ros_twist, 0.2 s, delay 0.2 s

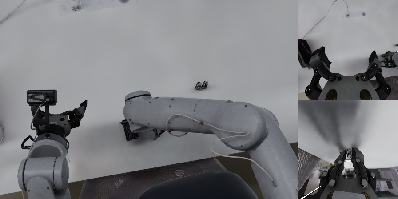R 396 -57 13, 3 -34 -94, 100 7 0, 16. L 456 236 228, 80 -13 -58, -15 -99 2, 121. Camera 185 42 1272, 22 -4 -97, -18 -98 0

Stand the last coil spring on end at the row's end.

right_twist: {linear: {x: -0.003, y: -0.001, z: 0.056}, angular: {x: -0.01, y: 0.01, z: 0.00}}
right_gripper: {position: 0.006}
left_twist: {linear: {x: 0.000, y: 0.000, z: 0.000}, angular: {x: 0.00, y: 0.00, z: 0.00}}
left_gripper: {position: 0.121}
